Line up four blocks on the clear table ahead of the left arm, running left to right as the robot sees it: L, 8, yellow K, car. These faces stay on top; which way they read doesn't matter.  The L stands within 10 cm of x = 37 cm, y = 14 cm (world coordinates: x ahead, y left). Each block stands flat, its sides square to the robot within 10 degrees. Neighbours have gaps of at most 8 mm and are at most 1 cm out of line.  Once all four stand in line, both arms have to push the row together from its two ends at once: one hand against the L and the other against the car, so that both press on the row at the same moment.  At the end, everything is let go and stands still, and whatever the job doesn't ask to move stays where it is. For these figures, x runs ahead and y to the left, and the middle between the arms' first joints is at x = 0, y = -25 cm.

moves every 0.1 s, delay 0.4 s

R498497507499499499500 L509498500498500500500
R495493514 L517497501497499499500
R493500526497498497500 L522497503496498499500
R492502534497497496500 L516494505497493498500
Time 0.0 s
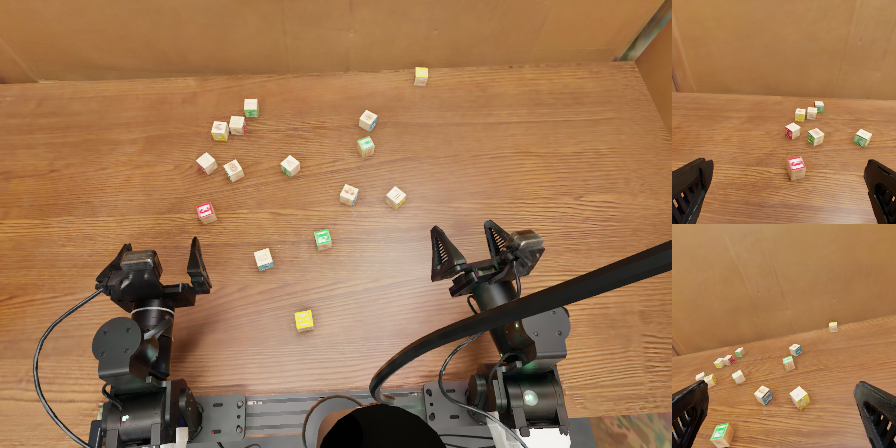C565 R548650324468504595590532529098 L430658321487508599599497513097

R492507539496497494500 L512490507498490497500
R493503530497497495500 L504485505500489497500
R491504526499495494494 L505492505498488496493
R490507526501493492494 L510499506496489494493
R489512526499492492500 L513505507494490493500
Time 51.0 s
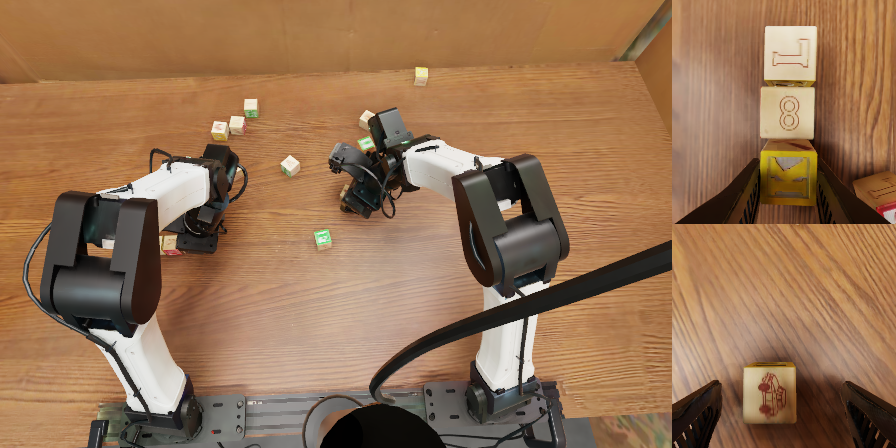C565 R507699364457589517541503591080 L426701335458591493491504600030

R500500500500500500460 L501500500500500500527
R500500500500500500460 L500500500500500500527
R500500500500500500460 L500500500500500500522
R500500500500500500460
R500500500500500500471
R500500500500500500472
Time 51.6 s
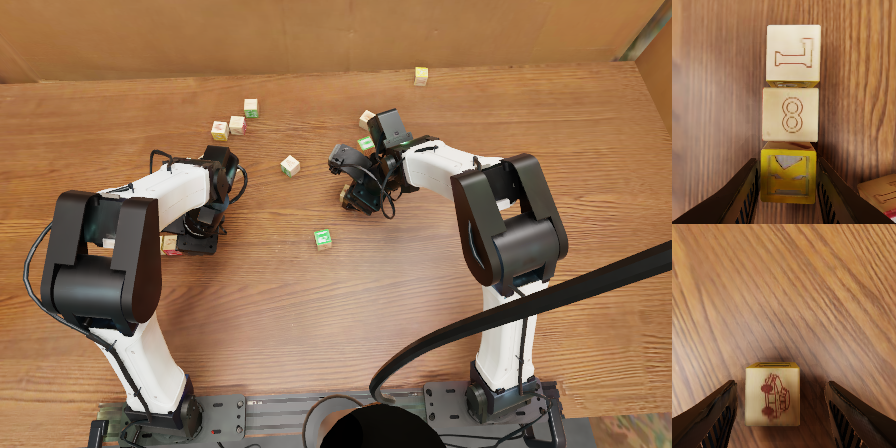C565 R506700364457589516541503591050 L426701334458591493491504600043

R500500500500500500472
R500500500500500500472
R499490501 L502490501
R499481502 L503479502
R491467501 L502468505
R482453502503499500490 L502457514505500499500
R470447502505498501490 L499461516508502498500
R464443505508499503490 L496468516509504498500
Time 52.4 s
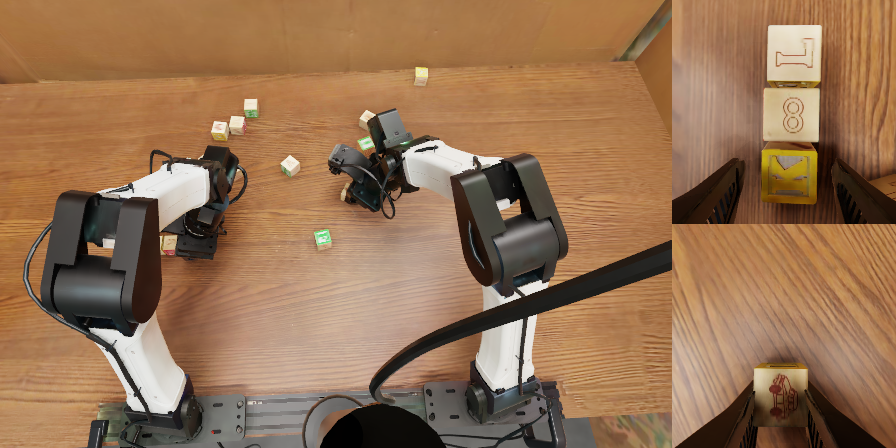C565 R506700363457589515541504591029 L426701333458590491491506599055

R470449508509501503490 L494476512507504498500
R471458504507501502490 L493481510506508497493
R469464500506501501490 L492482509507512496493
R468466500507500501490 L493482506507513496500
R465469498506500501490 L493485501505516496492
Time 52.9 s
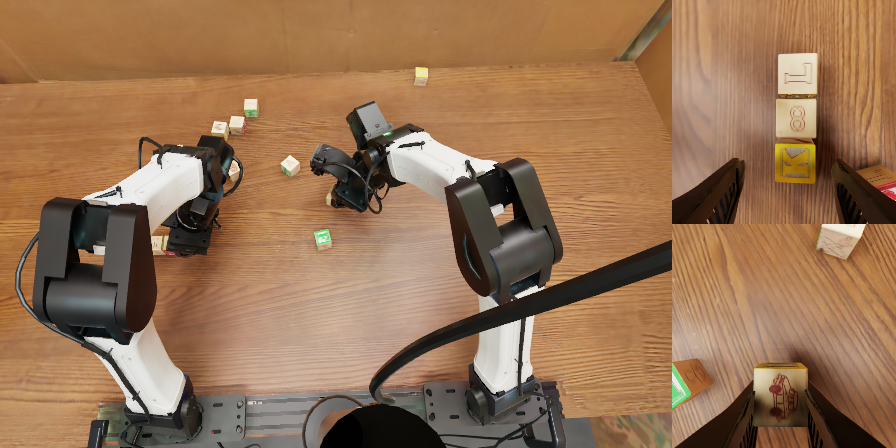C565 R499693358458590508535509593029 L425694333458590489493508599055

R465472497506499501490 L493487501504518496492
R468475499506500501490 L493488501503518496500
R467481497505499501490 L493488502504520496492
R465485496504499500490 L493488502505522496493
R469489497503500500490 L495488501504520496500
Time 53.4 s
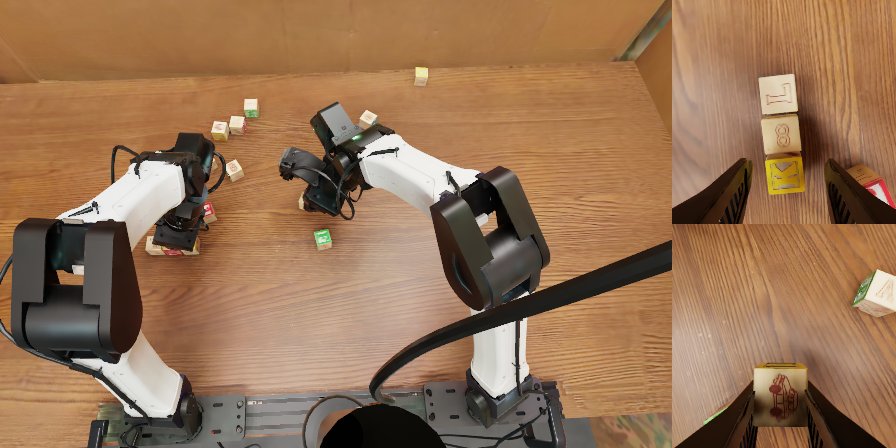C565 R484687352456590507529507596029 L421691335461592500506502600043

R468492495502499500490 L494488501504522496492
R467494495502498500490 L494489502505525495492
R465494496503497500490 L492489501505527494489
R465494495503496500490 L492489502505529494493
R468495497503496500490 L494489503506531494489
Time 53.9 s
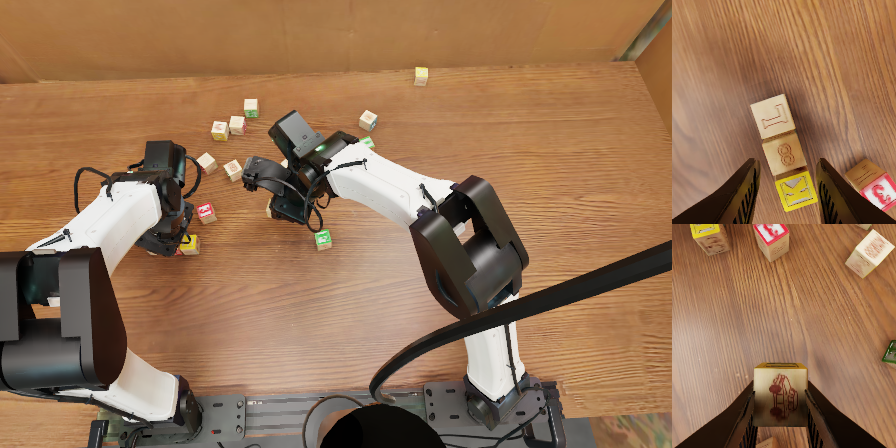C565 R470683346455589505521505598029 L417691335467594512527498596033

R471496499503496500490 L495489503506532494492
R474497500503496500490 L496489504507532494491
R475498500503495500490 L497489506508532494495
R477498501503494501490 L497489505509533494490
R478498501503493501490 L497489506509533494493
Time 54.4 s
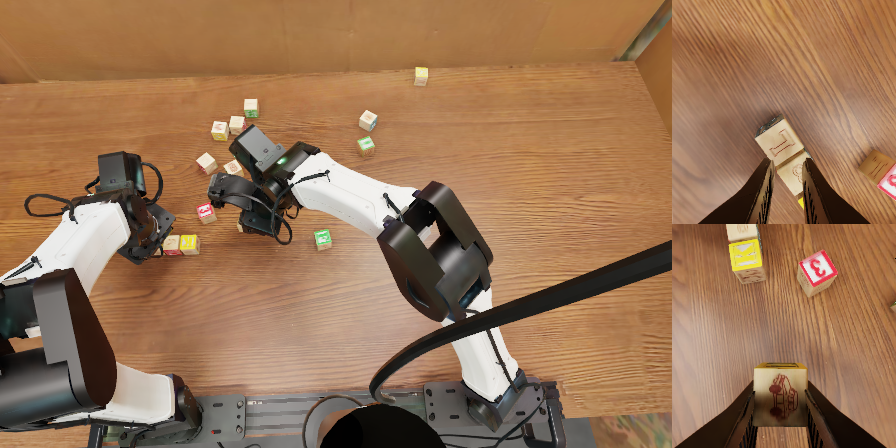C565 R456686339455589500511505599029 L411691334479595523552491585015

R481498501503493502490 L497490506510533494500
R481498501503493502490 L497491508510533494500
R482498501502494502490 L497492509509533494500
R483497501502494502490 L495490512511532494500
R485498501502496502490 L494490514512532495500
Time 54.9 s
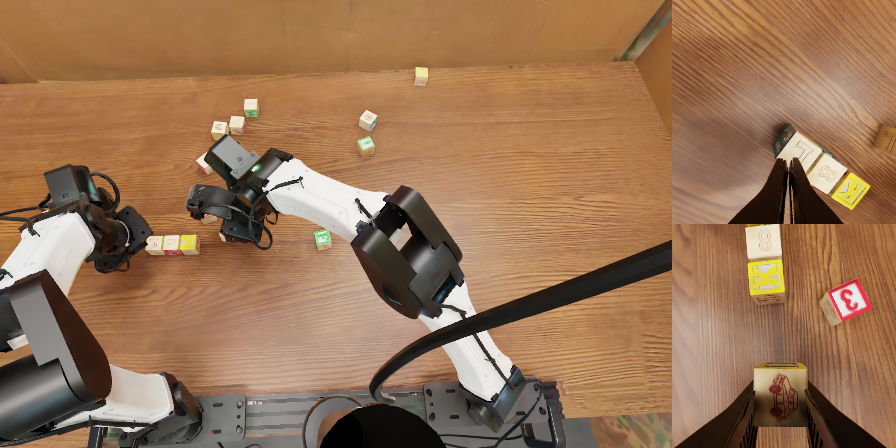C565 R448689337456590496503505600029 L406691333496595532576482563000

R486498502502497503490 L493491514513532495500
R486499502502498503490 L495493513513532495500
R485499503502499503490 L496495513513531495500
R485499505503500503490 L499496514513527496500
R485499505503500503490 L500498514513523497500
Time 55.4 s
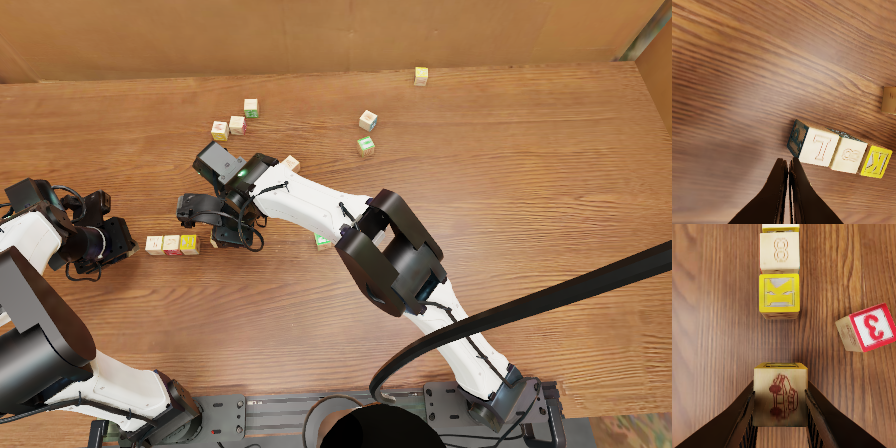C565 R443693335457590493496505600029 L403694331517593533590472533000

R487499506502501503490 L503498513511516498500
R488499507502501503490 L503497512509510498500
R489497507502501502490 L503495511508506499500
R489496507503501503490 L503496511507503499500
R489497506503502502490 L504498510506502499500
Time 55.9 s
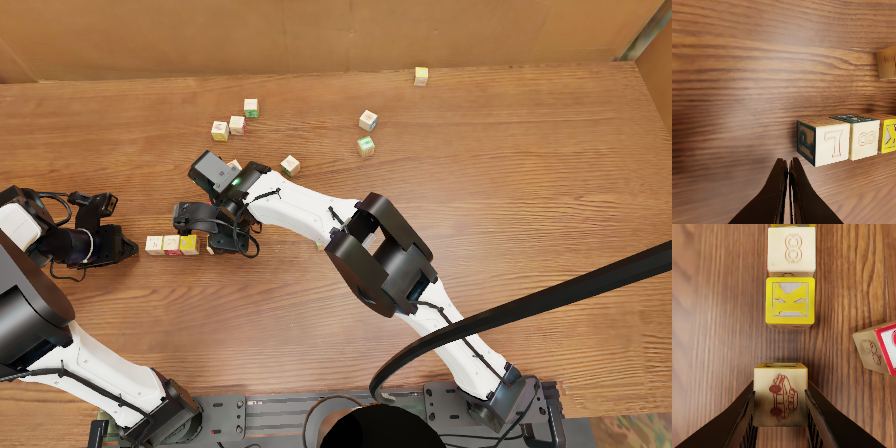C565 R440698333457590492493506600029 L402698332534589532593464502000

R491499506502502502490 L507501507504502497500
R493500506 L508502505503501496500
R494500506 L507500505503501497500
R495500506 L507497505503501497500
R496500505 L506496505503501497500
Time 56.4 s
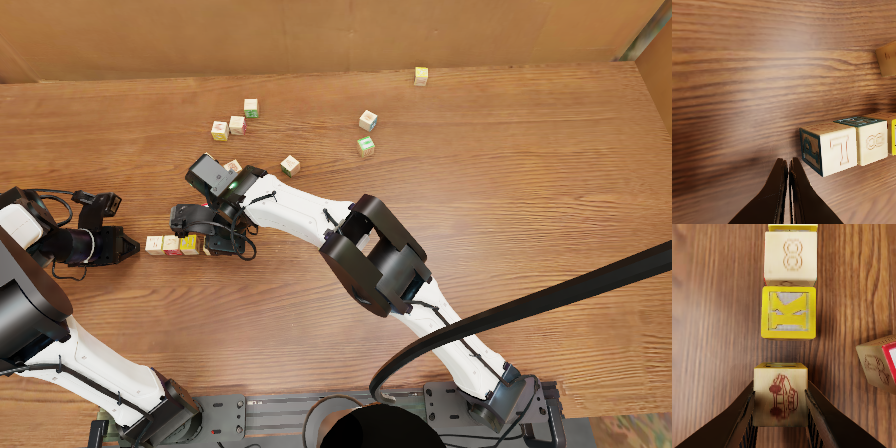C565 R438699334456589493493505600029 L402699333534588534594465495000

R496499505 L506496505503501497500
R496499505 L506496505503501497500
R496499505 L505496505503501498500
R497500505 L504497504
R499500504 L503498502
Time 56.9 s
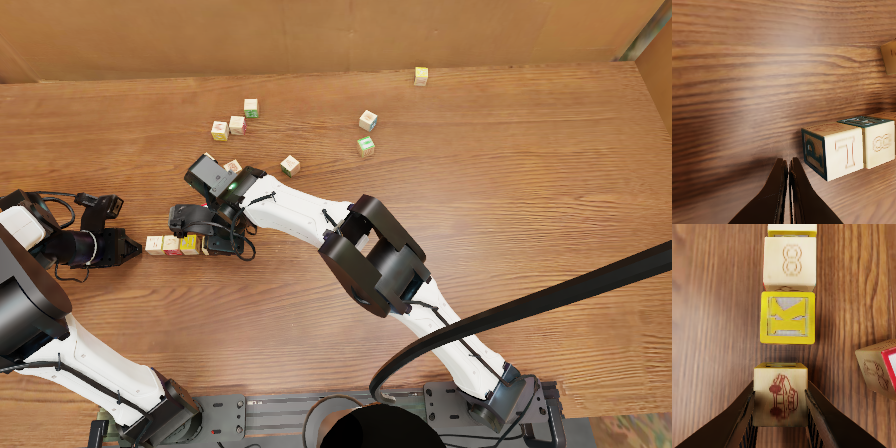C565 R437699334455589493492504600029 L402701333535587534593464495000

R500500503 L502499501
R500500502 L502499501
R500500502
R501500502
R501500502
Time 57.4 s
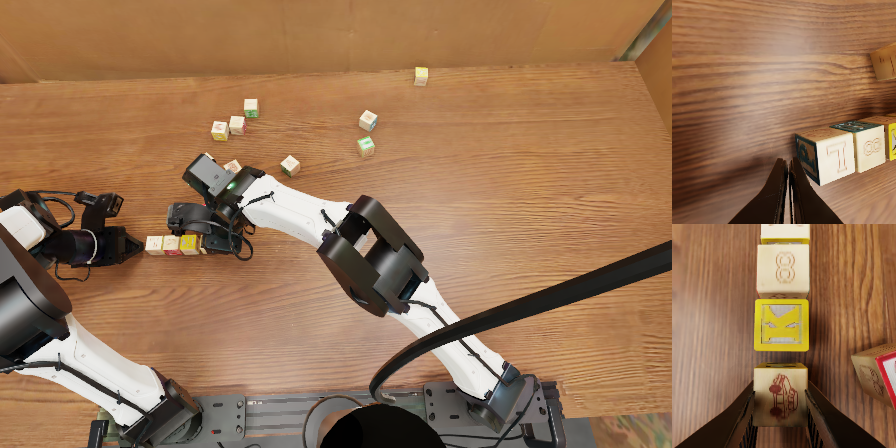C565 R436699334454589493494504600029 L403700334537586536593462494000

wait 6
R499500500
R498500499
R498501499
R498501498
R498501498
R498501498
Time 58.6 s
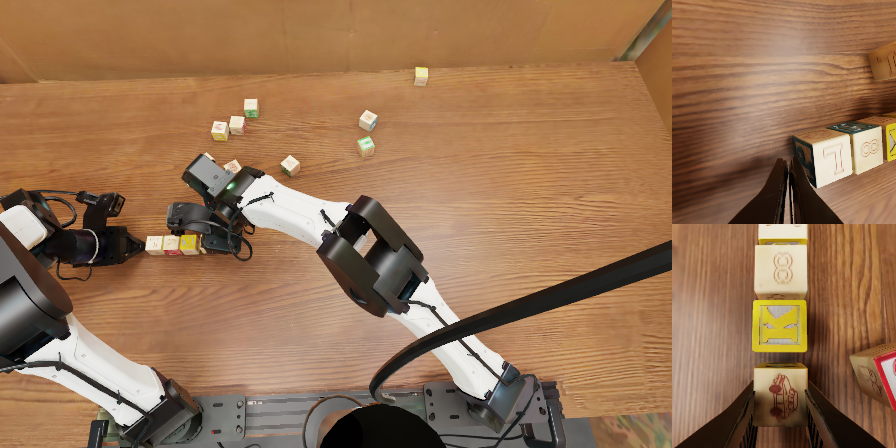C565 R436699335454589494495504600029 L404700334537586536592462494000

R498501498
R498501498
R499501497
R499501498
R500501498
R500501498
R500501498
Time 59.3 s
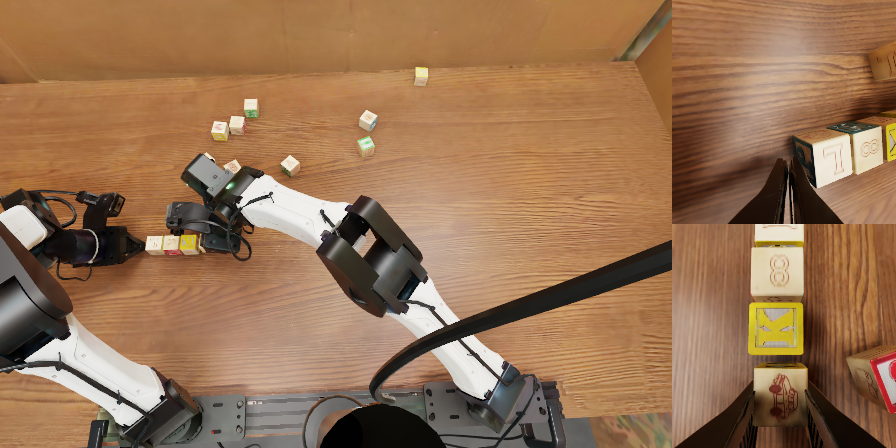C565 R436699335454589495495503600029 L404700334537586536592462494000

R500501498
R500501498
R500501498
R500501498
R500501498
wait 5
R501501500500500500528
R501501500500500500528
R501501500500500500523
hold
R501498501
R501497501
R501497501
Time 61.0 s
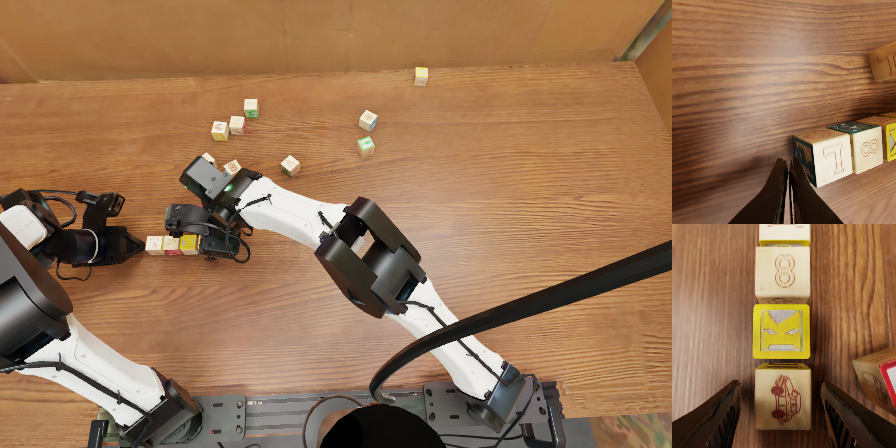C565 R435700334455589495494503600055 L404700334537586536593463494000

R500486503500500500515
R501476503500500500515
R501466505501500501507
R498457509503500504500
R504458511504500505500
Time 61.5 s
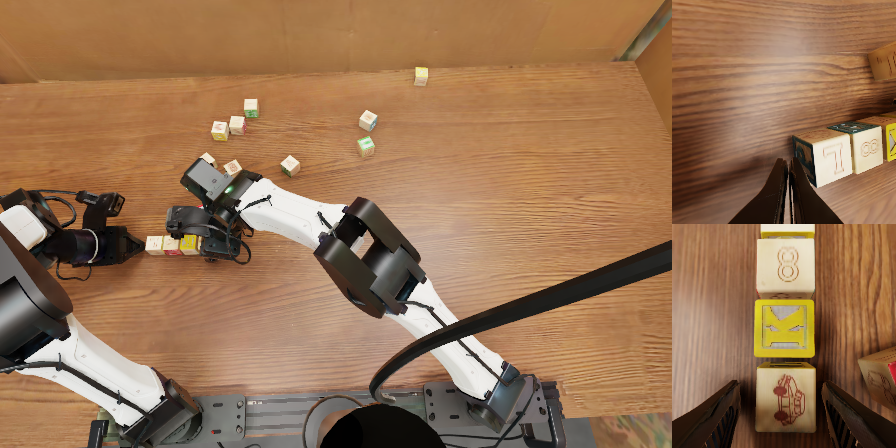C565 R436701334455589494494504600059 L404700334537586536593463494000

R511459510504500506500
R516462508504499506478
R520467510504499505478
R519475510503499505460
R518479508503499504464
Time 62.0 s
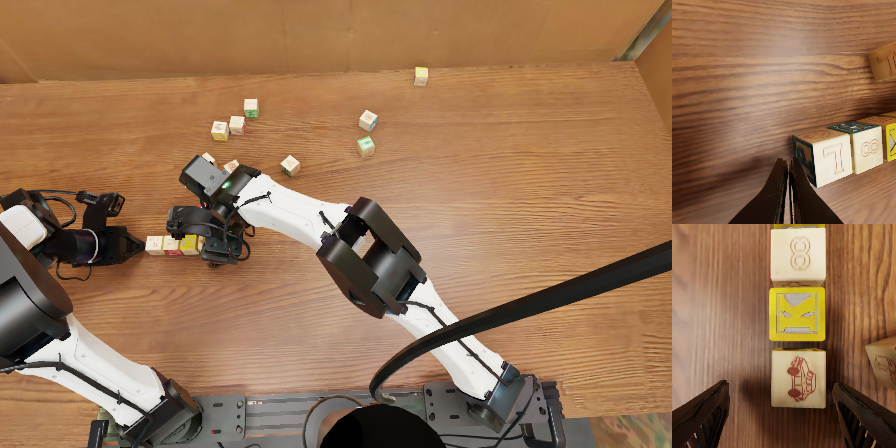C565 R438699332459591491495507600070 L404700334537586536593463494000

R513483507503499505467
R509485507503499505484
R502487507503499505500
R498489506502499504500
R494489506502499504500
